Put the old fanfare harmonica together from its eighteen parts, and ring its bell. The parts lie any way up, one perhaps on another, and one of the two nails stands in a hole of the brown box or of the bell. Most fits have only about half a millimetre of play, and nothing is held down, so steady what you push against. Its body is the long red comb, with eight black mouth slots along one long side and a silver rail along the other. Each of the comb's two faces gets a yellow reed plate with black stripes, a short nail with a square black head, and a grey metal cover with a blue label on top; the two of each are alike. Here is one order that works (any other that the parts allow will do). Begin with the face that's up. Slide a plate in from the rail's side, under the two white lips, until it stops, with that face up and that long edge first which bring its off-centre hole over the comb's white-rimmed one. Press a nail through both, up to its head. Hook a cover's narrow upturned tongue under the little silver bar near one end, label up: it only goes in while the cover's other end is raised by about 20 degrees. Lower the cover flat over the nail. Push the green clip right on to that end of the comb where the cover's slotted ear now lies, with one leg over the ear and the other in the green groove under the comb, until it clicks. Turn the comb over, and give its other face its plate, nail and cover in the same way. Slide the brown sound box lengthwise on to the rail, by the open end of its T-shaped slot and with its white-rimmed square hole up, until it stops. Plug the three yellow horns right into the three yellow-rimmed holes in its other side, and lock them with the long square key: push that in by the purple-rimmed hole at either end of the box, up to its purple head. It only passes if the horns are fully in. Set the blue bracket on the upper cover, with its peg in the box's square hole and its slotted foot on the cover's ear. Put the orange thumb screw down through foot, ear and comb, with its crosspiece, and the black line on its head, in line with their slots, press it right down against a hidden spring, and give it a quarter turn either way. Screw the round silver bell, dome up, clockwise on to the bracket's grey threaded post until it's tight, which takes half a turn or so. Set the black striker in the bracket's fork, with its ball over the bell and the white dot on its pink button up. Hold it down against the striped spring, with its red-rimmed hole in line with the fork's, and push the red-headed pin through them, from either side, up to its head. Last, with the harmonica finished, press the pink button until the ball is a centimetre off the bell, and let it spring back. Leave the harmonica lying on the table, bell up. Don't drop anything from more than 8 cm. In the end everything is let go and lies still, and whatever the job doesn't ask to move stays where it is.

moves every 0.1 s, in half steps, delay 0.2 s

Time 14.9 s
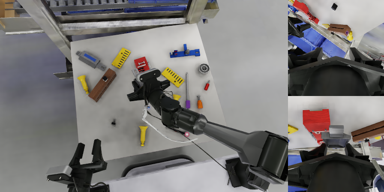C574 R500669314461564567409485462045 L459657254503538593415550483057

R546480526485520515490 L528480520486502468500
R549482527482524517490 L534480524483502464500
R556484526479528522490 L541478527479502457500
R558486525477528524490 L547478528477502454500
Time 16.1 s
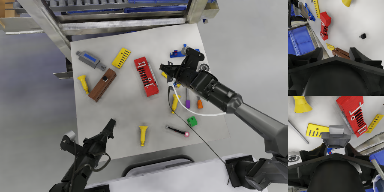C574 R530668322475583550412459525045 L476655268532560573458578454057

R505500487472520535490 L572474528474504451500
R499498485472520535490 L574474526472506451500
R493496484472520537490 L577468525472506449500
R489496483471520539490 L579468525472506447500
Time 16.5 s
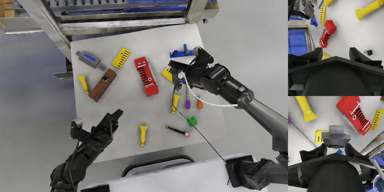C574 R534669318469587537423454544045 L483656275543563565476577441057

R483492484473518539490 L581466523472506447500
R477490483473518541490 L583462522472508447500
R471486484473518541490 L586458520472508447500
R468484485470518543490 L586456520473510445500
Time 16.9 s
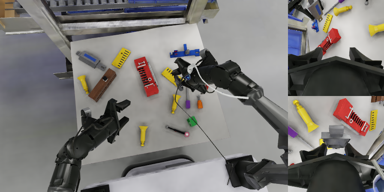C574 R534668314457587526436451559045 L490657282554562557495570428057

R465480484470518545490 L586452520473510443500
R463478484470518545490 L588448519473510443500
R458476485470516547490 L588444517474510441500
R454474484470516547490 L586440516474510439500
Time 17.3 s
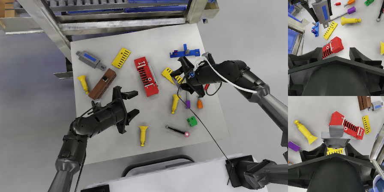C574 R531665311443581516450451571045 L498660291564559549510557418057

R450472483467514548490 L586436516474512439500
R448474483465514548490 L585430516476512438500
R445482480464512545490 L570424499486514450500
R445492478465508540490 L555418483496514460500
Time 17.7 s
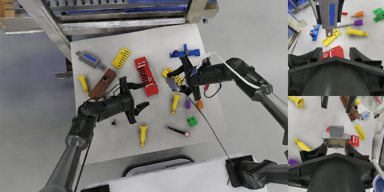C574 R525660307428569508464452580045 L506663299573553543525539411057

R454500484469506530490 L545412471504516470500
R461508483475504523490 L542410468508518473500
R465512482478504518490 L540410466508518473500
R465514480478502516490 L540410466508518473500
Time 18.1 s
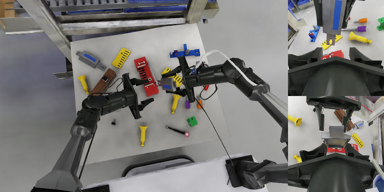C574 R520659306420559504472457586045 L508664301575551542528533410057

R467514481479502514490 L536422467507518477500
R469512483479502512490 L529442469504516482500
R471512484479502512490 L522466472501514488500
R469512481479502514490 L515482479498510491500
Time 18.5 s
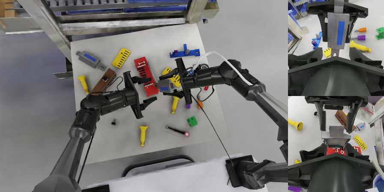C574 R518661304418558501472460587045 L511655300580543542528534410057

R471510484479504514490 L511492486499508494500
R474506486483504513490 L506498491
R480504490485504511490 L503500497
R483502492485504511490
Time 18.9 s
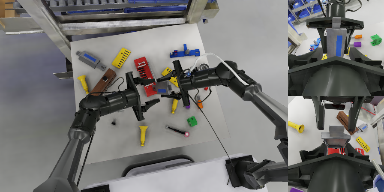C574 R516662302418557498472462588045 L513653297583540538526533409057

R483502494485504511490 L498504500
R483502494486504509490 L498504500
R485500495488504510490 L498504500
R489498496492502507490
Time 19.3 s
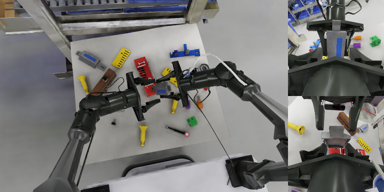C574 R516663302417555497473464589045 L513652297584540538525533409057

R493496496495502505490
R497496497
hold
hold
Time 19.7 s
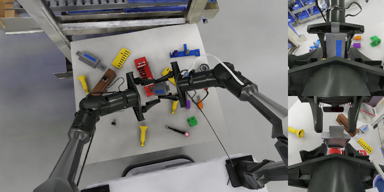C574 R514663301415553497475466591045 L513652297584540538525533409057

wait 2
L505502503497498505500
L511502506496496511500
L514506511496496509500
L515506515500496508500
L512506519
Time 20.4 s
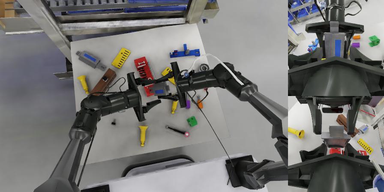C574 R514662301415553496475467591045 L514653297583543537525531408057

L508506518
L509500516502498502500
L511494515504498501500
L514490513504498499500
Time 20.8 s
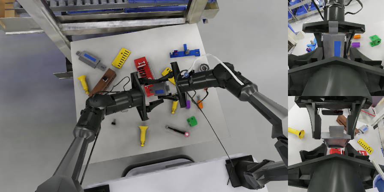C574 R514663301415553496475467591045 L516655298582544537524531408057

L510490510
L506490511
L501492513
L499492512
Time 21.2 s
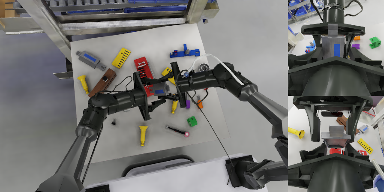C574 R514663301415553496475467591045 L518654298583543536524531408057

L499492512
L499492512
L500496510
L501498506
hold
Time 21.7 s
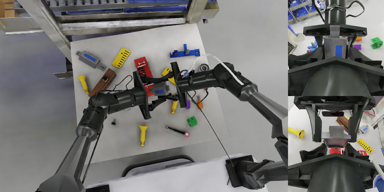C574 R514663301415553496475467591045 L518654299582543538525532409057

hold
hold
L500500500500502500460
L500500500500502500460
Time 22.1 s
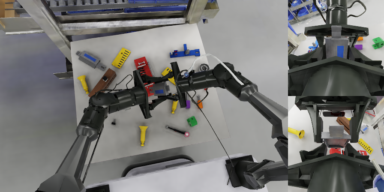C574 R514663301415553496475467591045 L518653300582543538525533409057

L500500500500500500460
L498500500500500500460
L498500500500500500460
hold
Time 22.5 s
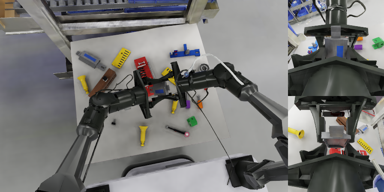C574 R514662301415553497476467591045 L518654300582543538525533409044

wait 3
R500500500500500500514
R500500500500500500509
R500500500500500500508
hold
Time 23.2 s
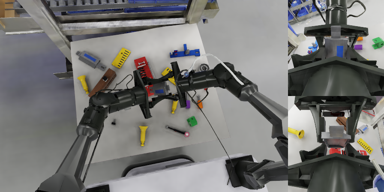C574 R514662301415553496475467591054 L518654300582543538525533409044

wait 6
R514492503 L491502492510508510490
R526486503 L484504486520514521490
R544476503502500498500 L479506481527522528490
R557474502505500497500 L474504478533524529490
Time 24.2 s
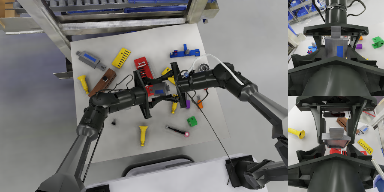C574 R515661301415552496475466591054 L518655299582545536521536409044

R568478496516494491500 L470504479532524531490
R576484490528490485500 L469504481532524531490
R578492488537486479500 L467510481532524533490
R578498488542484476500 L465512482532524533490
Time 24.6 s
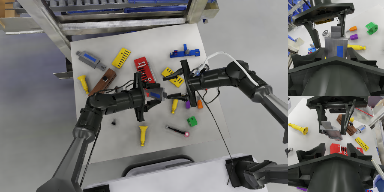C574 R525657300417555499472460587054 L514656295579552533501552415044

R576504490542484474500 L463514484532524533490
R575508492540484474500 L460518485529524535490
R577510494541486472500 L456522485527524536490
R577512496539486471500 L454526486527526536490
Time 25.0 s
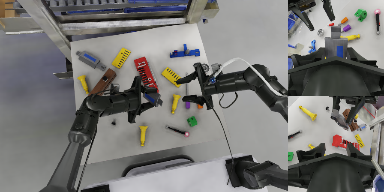C574 R537654297424565505458445572054 L510657292574560530479563426044

R576514498539486470500 L452526488527526536490
R578516500539486470500 L451526490525526536490
R577518502538486467500 L449526489525526536490
R579520503538486465500 L445528490525526538490
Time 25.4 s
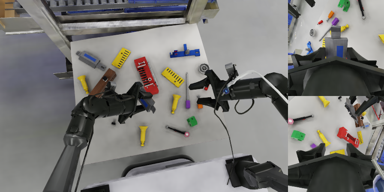C574 R548653293433573513443438555054 L504660288568569526456566440044

R579518505536488465500 L442530492525526538490
R580518507537488463500 L440530491522526540490
R582518509537488463500 L439532491520528539490
R582518509535488460500 L436532493520528539490
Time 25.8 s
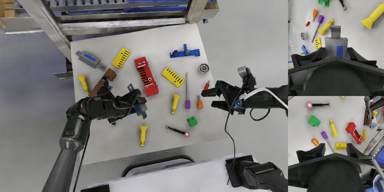C574 R560654290444580521428440536054 L497663285559577524436563456044

R584518510535488460500 L434532494520530539490
R583516512533488458500 L434532494520530541490
R585516512534488456500 L429532495518530541490
R585514514532488456500 L427532495516532542490
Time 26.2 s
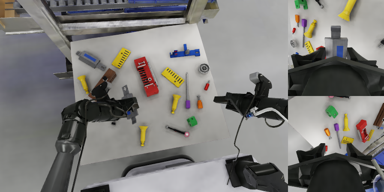C574 R571654286456584531416449518054 L489667282548585521419553474044

R587512514532488454500 L425534496514532542490
R587510514530488453500 L423534496514532542490
R587508514531488451500 L421534495512534541490
R588506517529488449500 L419532495511534543490
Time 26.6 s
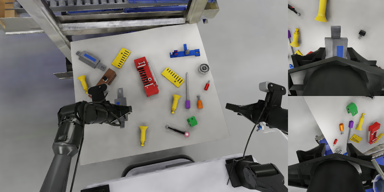C574 R582655282471586541406466503054 L480670279536592518407537493044

R588504517527488449500 L417534495509536543490
R588500519528490447500 L417534495507536542490
R566500524520494461500 L419538495504534540490
R544498534516498475500 L427536499502530537490
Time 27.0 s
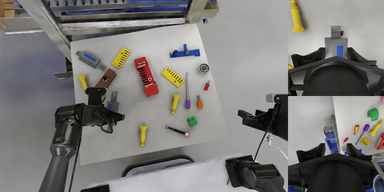C574 R593655278486586550401488492054 L470674277522596515403520513044

R528498541511502486500 L434536500503526533490
R522498541510502490500 L450528504503518525490
R519498543508504490500 L461534508504512519490
R519496543508504490500 L468536514505508515490
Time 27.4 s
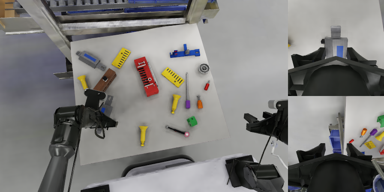C574 R597655277491585552401495489054 L462677274511599511404508527044

R514494538510504492500 L470538514505506513490
R509494533509502496500 L470536514505506513490
R503492523508500500500 L472534515505506513490
R501494515 L472534517505506513490
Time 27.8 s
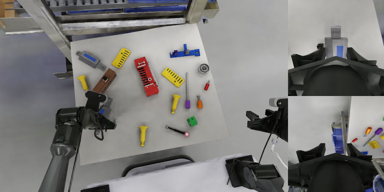C574 R599655281495584555400500491054 L461680274510599511404506529044

R501496506 L472534515506506511490
L472530515504506511490
L475524513504506511490
L477520513506504511490
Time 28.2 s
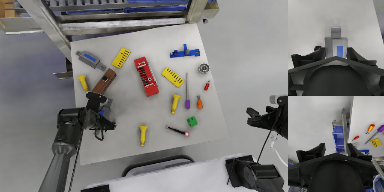C574 R599655282495583556400500491054 L460683274509599511405505530044

L479516514506504511490
L479516514506504509490
L479514514506504509490
L483512513504504509490
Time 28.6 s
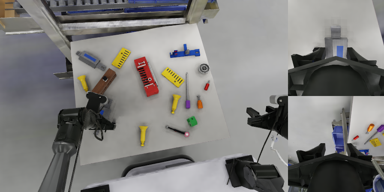C574 R599655282494583556400500490054 L460683274508599511405504530044

L486508507503502507490
L493504503
hold
hold
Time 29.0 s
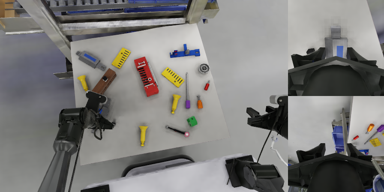C574 R599654282494583556400500490054 L457685276504599513405500532044

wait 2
L502504502498498498490
L503510503499496496490
L502514502
L502516502500498500490
L502516500
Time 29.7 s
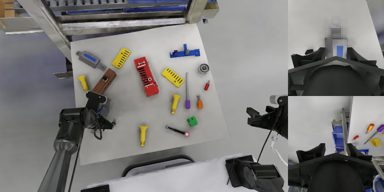C574 R599654282494582556400500490054 L457686276504599512405500532044

L502510498
L502504498
hold
hold
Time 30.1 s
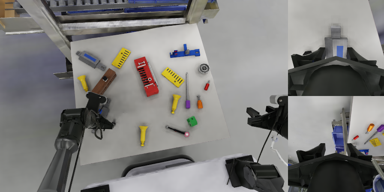C574 R599654282494582556400500490054 L457688276504599512405500531044

hold
L500500500500500500520
L500500500500500500520
L500500500500500500518
hold
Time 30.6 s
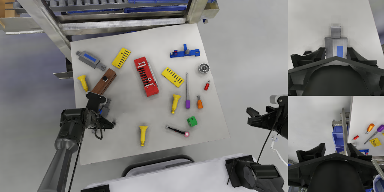C574 R599654282494582556400500490054 L457688276504599512405500531061

hold
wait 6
L500480498500502500506
L501458496500502500506
L508436518503494505500
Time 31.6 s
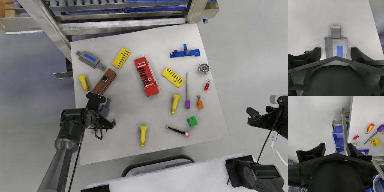C574 R599654282494582556400500490054 L457688276504599512405500531066

L517420545507486508500
L529430564510480510500
L536446573510476510500
L536462571510476510500
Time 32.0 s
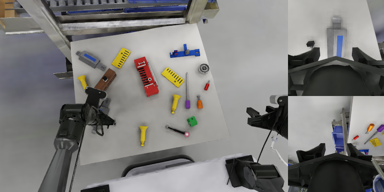C574 R599654282494582556400500490054 L459678281500599516403496526069

L540468570512474511500
L545468569516474510500
L545468567519474508500
L549466566521474507500
